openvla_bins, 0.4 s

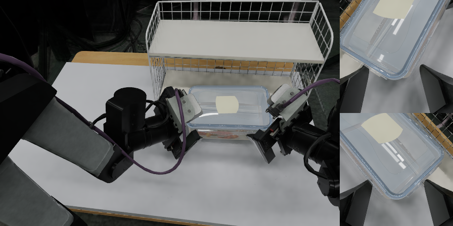R 213 24 586, -53 -41 74, 70 -71 10, 84. L 50 25 617, 83 -24 50, 44 83 -33, 79. Camera 563, -6 -65 -76

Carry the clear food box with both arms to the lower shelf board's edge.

138 121 128 129 139 136 239 120 129 130 121 118 125 228
